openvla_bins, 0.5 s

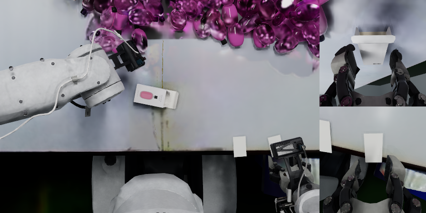R 321 135 864, -9 -46 88, 97 -25 -4, 48. L -162 -58 829, -17 -1 99, 48 87 9, 62. Camera 863, -1 12 -99

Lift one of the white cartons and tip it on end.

128 128 129 127 128 129 102 127 128 138 128 128 128 128
